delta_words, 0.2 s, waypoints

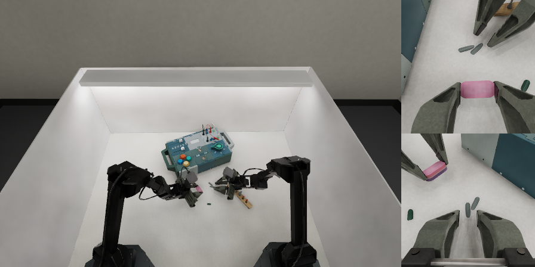R 91 953 495, -76 62 22, 29 1 96, 23. L -5 929 462, 63 67 39, 53 0 -85, 36. Camera 975, 1 74 67, 100 -1 0

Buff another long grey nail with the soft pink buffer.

R left 5 down 4 ccw 1 open 1 L tipaway 0 close 36
